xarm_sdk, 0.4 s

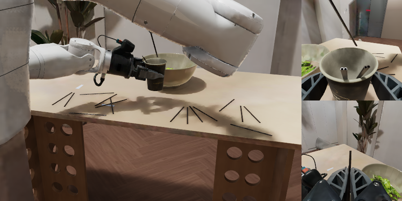R 525 -177 238, 59 77 -25, 79 -61 1, 3. L 511 -198 104, 45 -86 -25, -89 -46 0, 63. Camera -513 -510 450, 88 29 -38, 31 -95 0
right.set_servo_cartesian([524.8, -177.0, 238.1, 177.0, -75.8, 55.3])
right.set_gripper_position(30)
left.set_servo_cartesian([511.4, -197.8, 103.6, -179.7, -75.2, -62.7])
left.set_gripper_position(631)

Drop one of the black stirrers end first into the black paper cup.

right.set_servo_cartesian([521.7, -178.4, 211.0, 178.9, -75.7, 53.3])
right.set_gripper_position(4)
left.set_servo_cartesian([511.3, -198.1, 103.6, -179.8, -75.3, -62.6])
left.set_gripper_position(529)
